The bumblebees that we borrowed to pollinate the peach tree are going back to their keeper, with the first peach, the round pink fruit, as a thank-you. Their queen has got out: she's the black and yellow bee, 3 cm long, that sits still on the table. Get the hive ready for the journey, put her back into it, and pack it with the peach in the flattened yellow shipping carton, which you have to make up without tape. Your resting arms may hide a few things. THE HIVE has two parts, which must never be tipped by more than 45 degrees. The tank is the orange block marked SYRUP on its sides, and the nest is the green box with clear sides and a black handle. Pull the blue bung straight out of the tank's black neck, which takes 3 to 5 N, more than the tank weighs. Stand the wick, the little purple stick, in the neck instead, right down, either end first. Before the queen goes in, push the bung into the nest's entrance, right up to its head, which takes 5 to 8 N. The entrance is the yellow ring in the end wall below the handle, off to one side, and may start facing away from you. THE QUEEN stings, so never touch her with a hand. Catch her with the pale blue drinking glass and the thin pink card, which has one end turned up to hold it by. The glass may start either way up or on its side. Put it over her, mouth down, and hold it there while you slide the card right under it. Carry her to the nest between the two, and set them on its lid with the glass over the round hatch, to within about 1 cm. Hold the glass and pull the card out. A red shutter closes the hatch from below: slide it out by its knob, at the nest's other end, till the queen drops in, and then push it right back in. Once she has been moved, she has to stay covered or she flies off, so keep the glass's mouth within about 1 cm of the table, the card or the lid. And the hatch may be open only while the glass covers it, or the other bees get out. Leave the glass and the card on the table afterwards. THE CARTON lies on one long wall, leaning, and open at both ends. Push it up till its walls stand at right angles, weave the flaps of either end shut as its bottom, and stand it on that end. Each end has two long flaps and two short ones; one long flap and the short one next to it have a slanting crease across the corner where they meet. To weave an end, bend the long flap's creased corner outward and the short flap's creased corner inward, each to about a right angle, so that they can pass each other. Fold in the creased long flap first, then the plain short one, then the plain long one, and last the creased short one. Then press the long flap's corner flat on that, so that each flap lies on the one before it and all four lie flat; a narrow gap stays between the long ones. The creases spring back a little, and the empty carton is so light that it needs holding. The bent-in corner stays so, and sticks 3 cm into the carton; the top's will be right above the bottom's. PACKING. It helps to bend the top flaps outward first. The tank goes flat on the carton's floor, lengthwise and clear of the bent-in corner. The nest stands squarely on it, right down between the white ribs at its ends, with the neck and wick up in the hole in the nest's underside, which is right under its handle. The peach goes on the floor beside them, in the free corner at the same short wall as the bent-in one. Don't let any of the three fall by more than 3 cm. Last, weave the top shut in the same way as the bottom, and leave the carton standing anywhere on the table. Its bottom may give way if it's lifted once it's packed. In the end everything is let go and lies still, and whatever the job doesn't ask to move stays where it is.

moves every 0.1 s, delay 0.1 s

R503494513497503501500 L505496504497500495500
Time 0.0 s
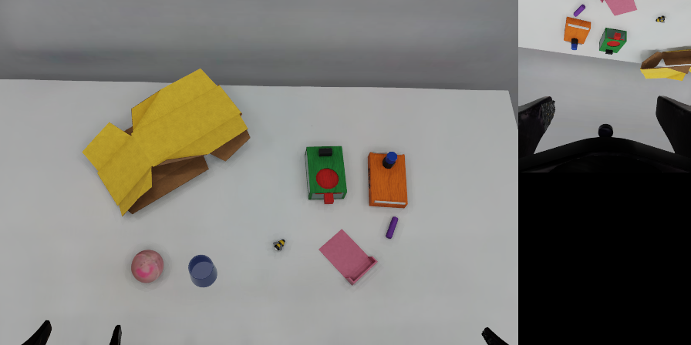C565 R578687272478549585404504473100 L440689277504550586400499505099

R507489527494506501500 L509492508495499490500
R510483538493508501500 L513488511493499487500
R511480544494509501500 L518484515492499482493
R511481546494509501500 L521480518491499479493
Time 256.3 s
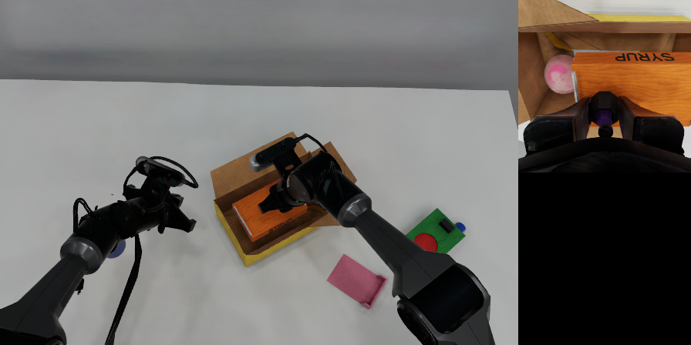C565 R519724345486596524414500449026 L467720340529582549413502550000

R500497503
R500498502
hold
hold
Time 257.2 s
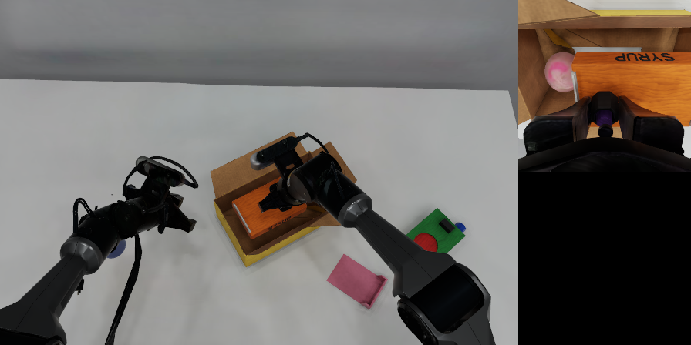C565 R519726346486596525413500451026 L467720340529582549413502550000

R501539495
R500541495
R500540496
R499537496
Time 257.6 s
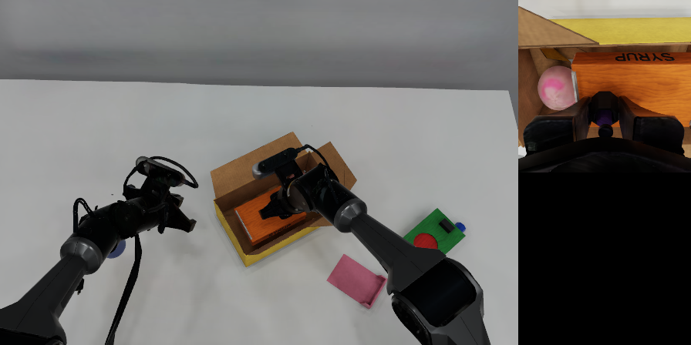C565 R520738345486596525412500452026 L467720340529582549413502550000

R499529496
R499524495
R499521495
R499519495
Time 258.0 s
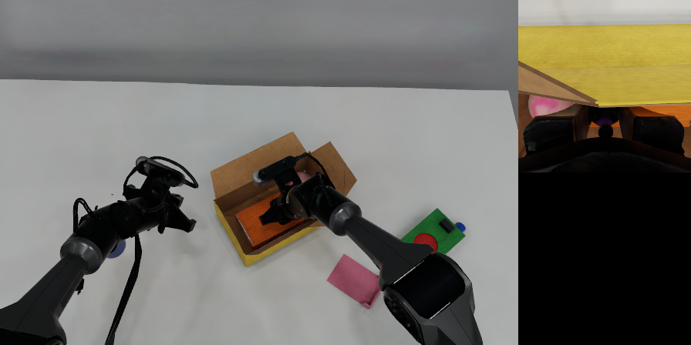C565 R520745345486596525412500452026 L467720340529582549413502550000

R499517495
R499515495
R498514496
R498512496
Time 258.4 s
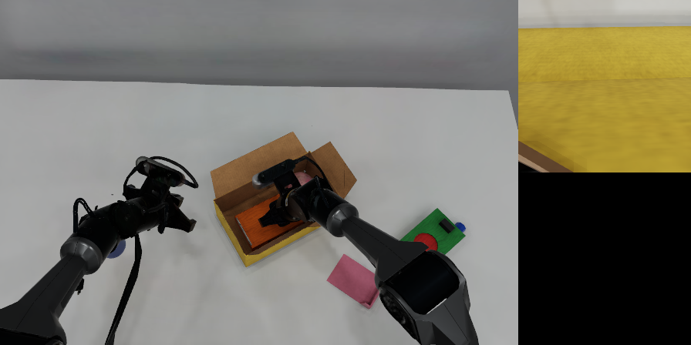C565 R519748346486596525412500452026 L467720340529582549413502550000

R498512497
R497511498
R497509499
R497506498
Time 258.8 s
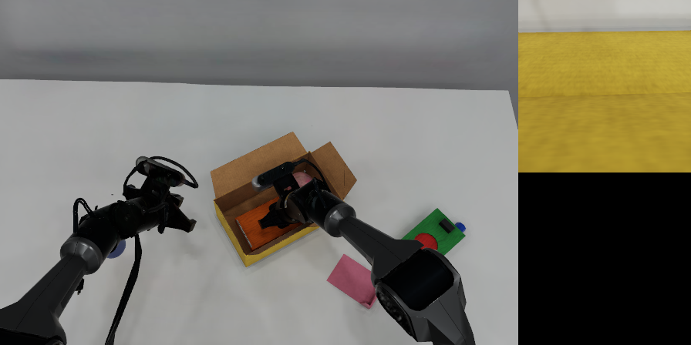C565 R519752346486596524412500452026 L467720340529582549413502550000

R498504497
R498502497
R498503497
R498503497
R498502497
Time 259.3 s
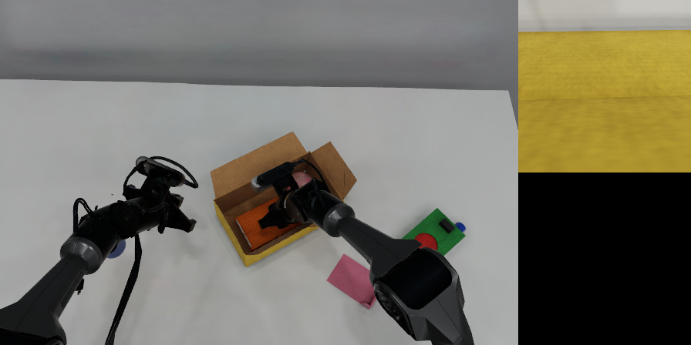C565 R519752346486596525412500452026 L467720340529582549413502550000

R499502498
hold
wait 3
R501500500500500499514
R500500500500500499513
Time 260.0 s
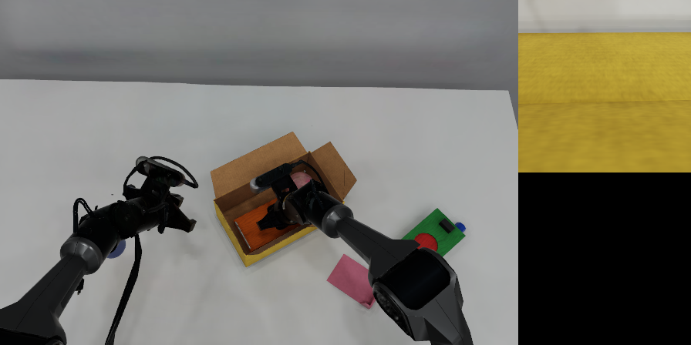C565 R519753345486596524413500451027 L467720340529582549413502550000

R501500500500500500511
R501502498
R501502497
R502502497
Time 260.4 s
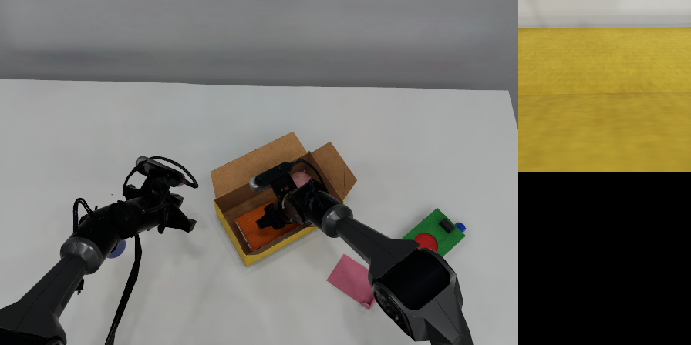C565 R518752346486596525413500451037 L467720340529582549413502550000

R502502497
R502502498
R501485499
R501469499
R501455499
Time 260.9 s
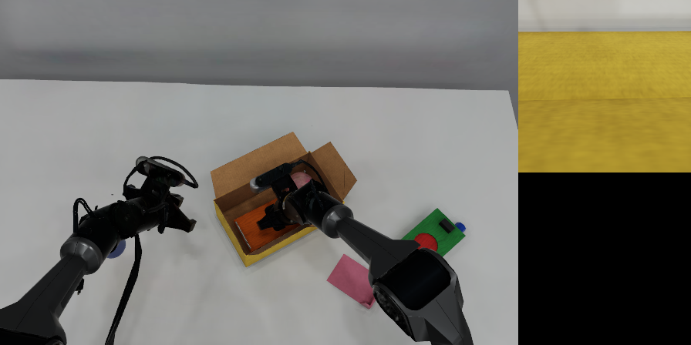C565 R519750345487596525413501451037 L467720340529582549413502550000

R500448500
R502451500
R504456498
R518469497
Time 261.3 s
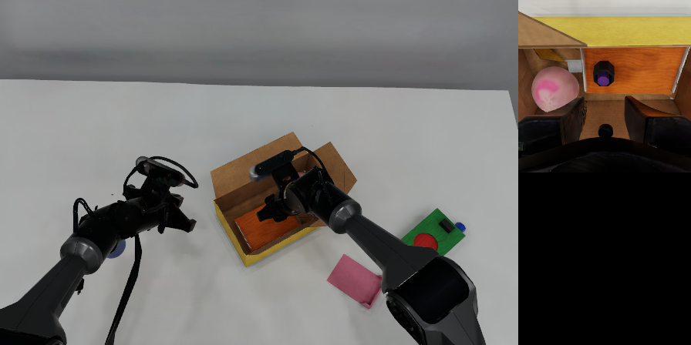C565 R518736346486596526413501451037 L467720340529582549413502550000

R530478496500499499500
R541486496
R545492495500498500500
R544492497
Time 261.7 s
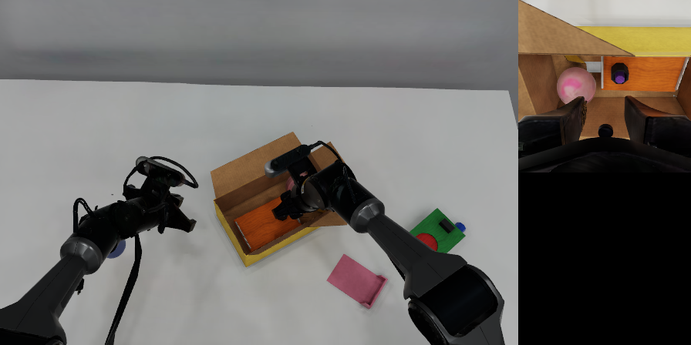C565 R530729344487596525413501450037 L467720340529582549413502550000

R529493500
R528493500502498501500
R532493498502497501500
R540493497502497501500
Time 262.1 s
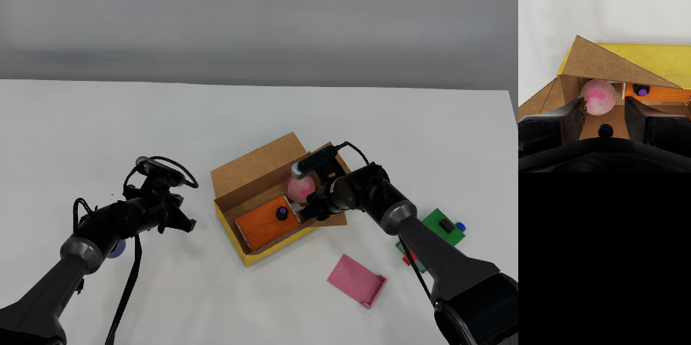C565 R540728343486596525415501448037 L467720340529582549413502550000

R544494498502497501500
R544495498502498501500
R543497498502498501500
R528497499
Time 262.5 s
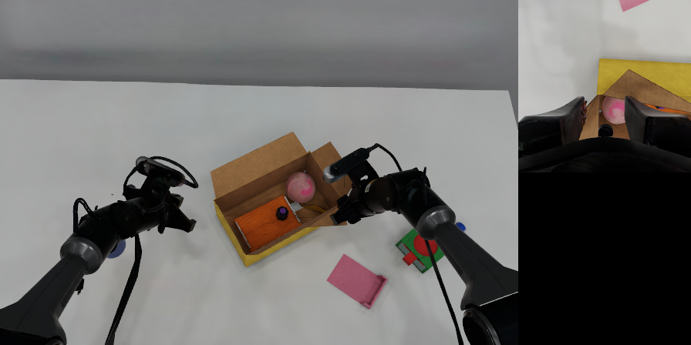C565 R553727341484595525416501446037 L467720340529582549413502550000

R528499499502498501500
R532501498502498502500
R541503497502497501500
R544505497502497501500
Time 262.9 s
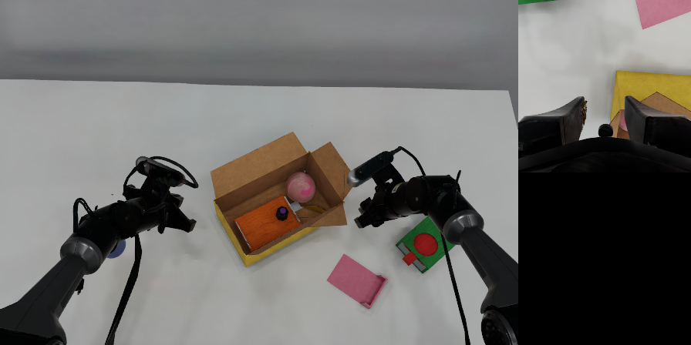C565 R564727340483595526417500444037 L467720340529582549413502550000

R543507498502497501500
R542508498502497501500
R527505499
R527507498
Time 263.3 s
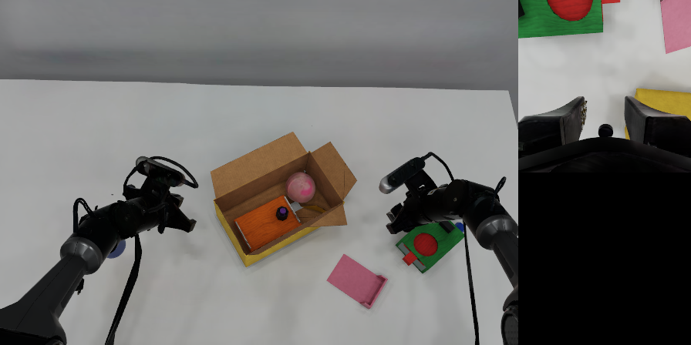C565 R580730339481594527419500441037 L467720340529582549413502550000

R531510498502499501500
R538514497502498501500
R528511498
R527513497
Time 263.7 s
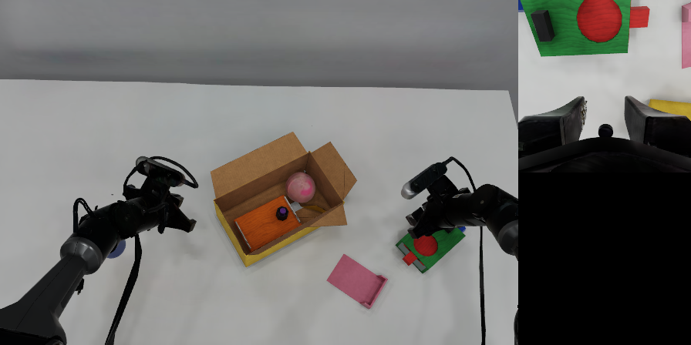C565 R588732338480594529420501440037 L467720340529582549413502550000

R531516496500498501500
R535518496
R527515497
R522513497
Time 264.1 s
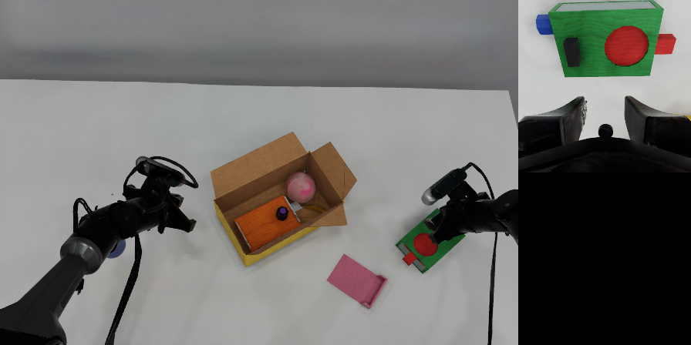C565 R598736338479593529421502439037 L467720340529582549413502550000

R519512498499499501500
R518511498
R516509499500499501500
R513507500
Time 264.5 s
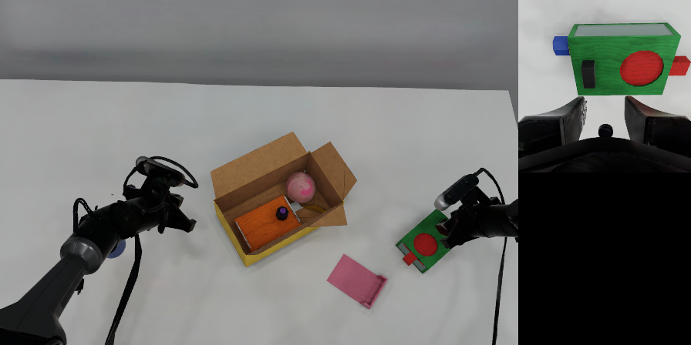C565 R605739336479593529422501438037 L467720340529582549413502550000

R510506501
R509505501
R509505501500499502500
R509505501
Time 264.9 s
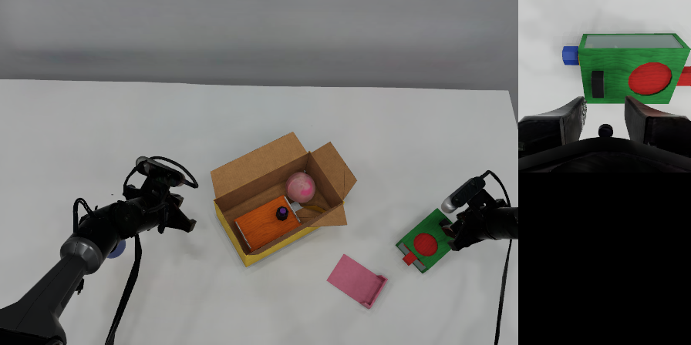C565 R608741336479593529422502437037 L467720340529582549413502550000

R508505501
R505503501
R501502501
hold
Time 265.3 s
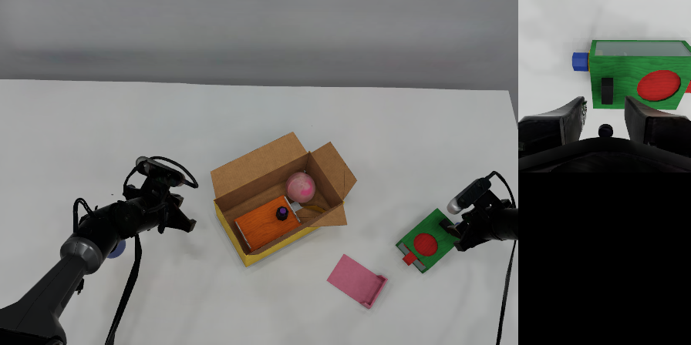C565 R611741336479593530422503437037 L467720340529582549413502550000

R499502500
hold
hold
hold
hold
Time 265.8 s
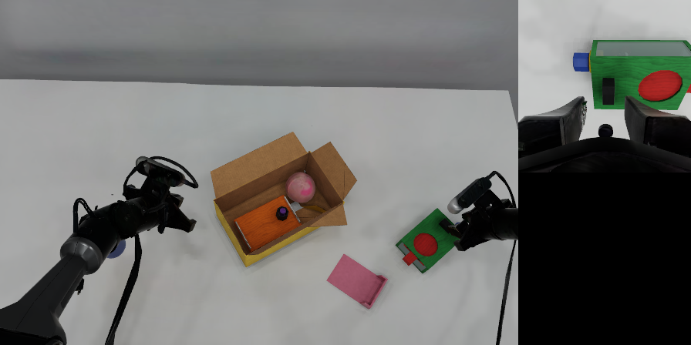C565 R611742337478593530422502437037 L467720340529582549413502550000

hold
hold
hold
hold
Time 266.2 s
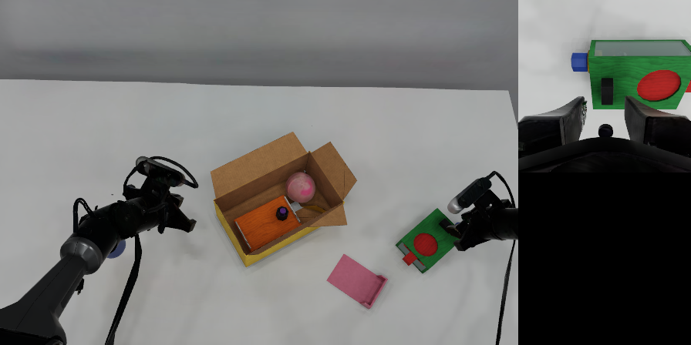C565 R611742336477593530422501437037 L467720339529582549413502550000

hold
R498507503
R497513505
R496516506
R497514507
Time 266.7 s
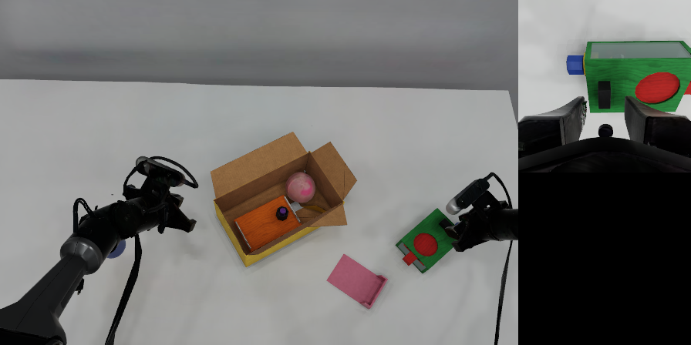C565 R610745336475593528422498437037 L467720340529582549413502550000

R498512507
R499510506
R499509505
R499508505
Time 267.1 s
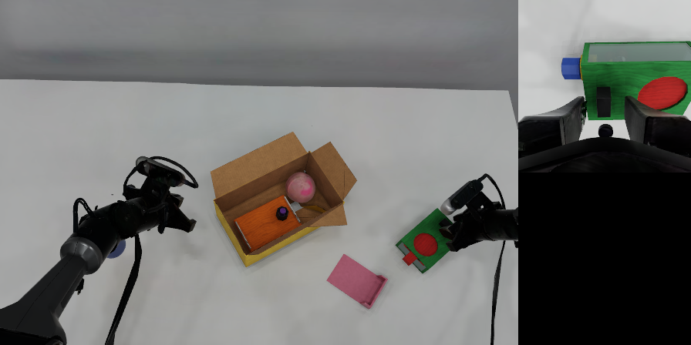C565 R609748338475593528422498437037 L467720339529582549413502550000

R499508505
R499508505
R500505504
R500502503
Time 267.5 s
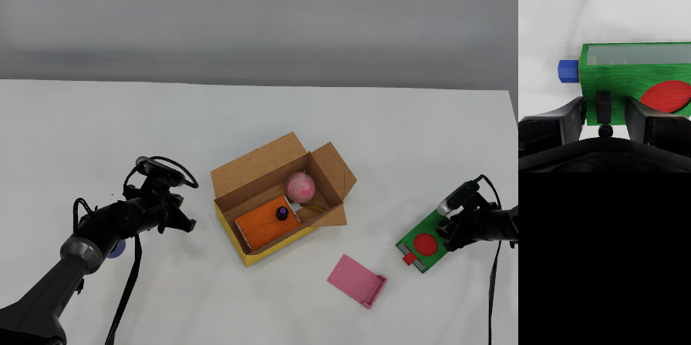C565 R608751338475593528422498437037 L467720339529582549413502550000

R501500503
R501500503
R501500503501500498462
R501500503501500498462
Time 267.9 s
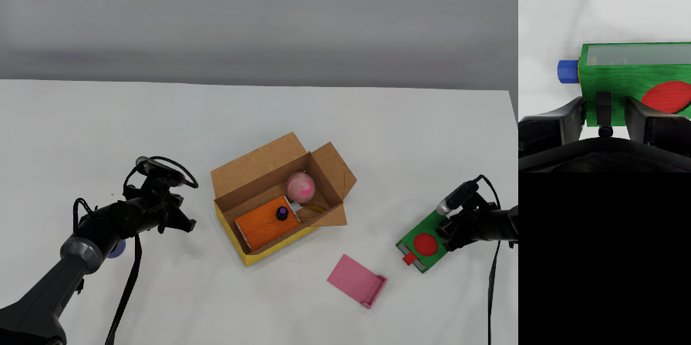C565 R608751338475593528422498437030 L467720340529582549413502550000

R501500502501500498477
R501500501501500499487
R501500501500500499487
R501500501500500499487
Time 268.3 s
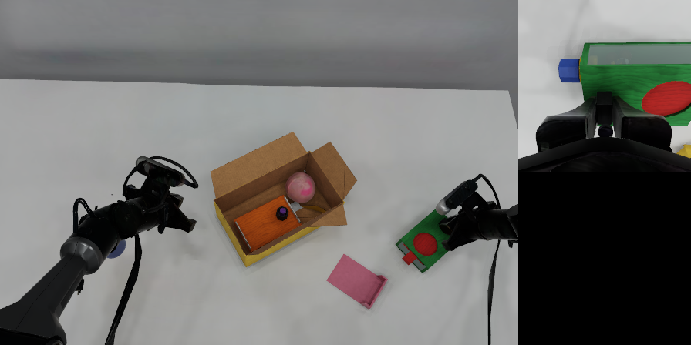C565 R608751339476593529422500437014 L467720339529582549413502550000

hold
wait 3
R500484500
R500468500
R496448498
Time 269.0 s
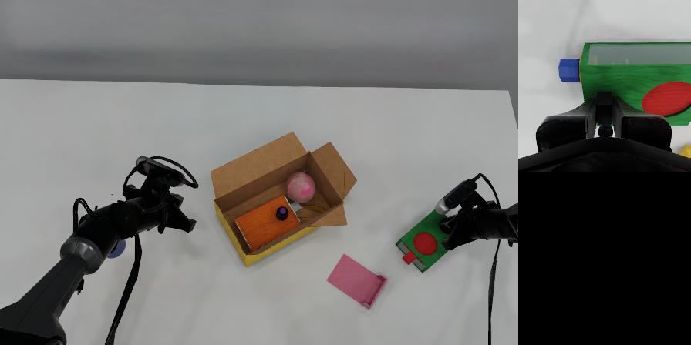C565 R609750339478593529422501437014 L467720339529582549413502550000

R490434498
R482428494500501503490
R479427492499501503490
R470432491499501503490
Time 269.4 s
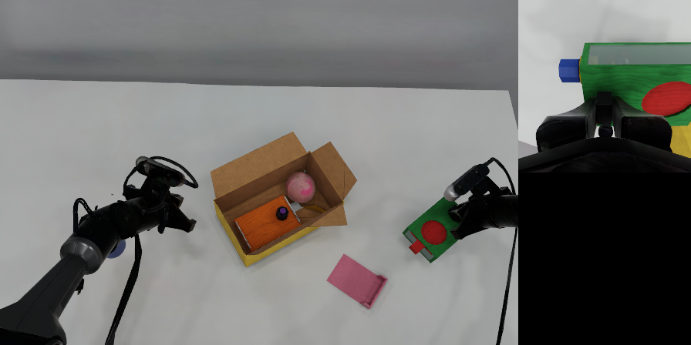C565 R606728340479593531421503438014 L467720339529582549413502550000

R462436492499502503490
R456452494499502503490
R455466495499502503490
R456476496499502503490
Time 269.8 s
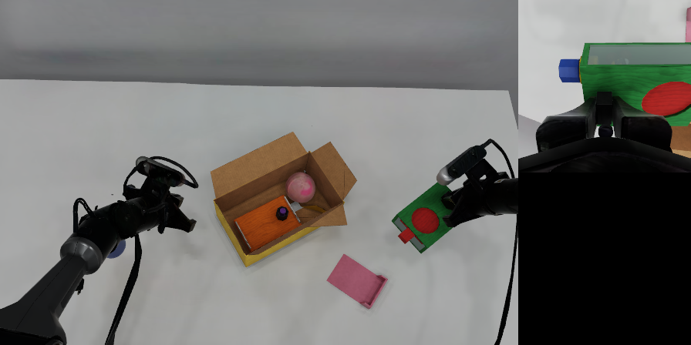C565 R595714340479593531421502439014 L467720339529582549413502550000

R470483497499502502490
R470484498500503502490
R467484499500503502490
R461482500500503502490
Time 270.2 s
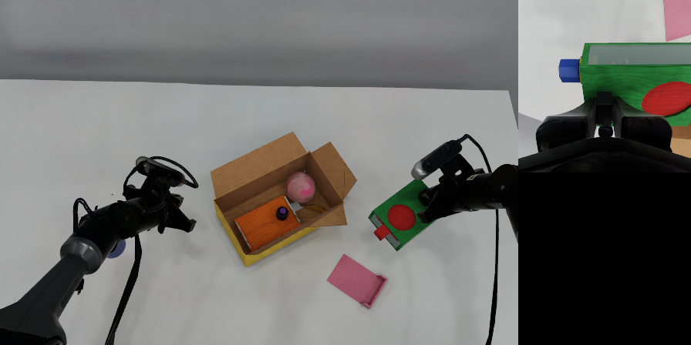C565 R583710339478593530419500441014 L467720339529582549413502550000

R470484500
R470483501502502502490
R468483501502503502490
R462481502502504502490
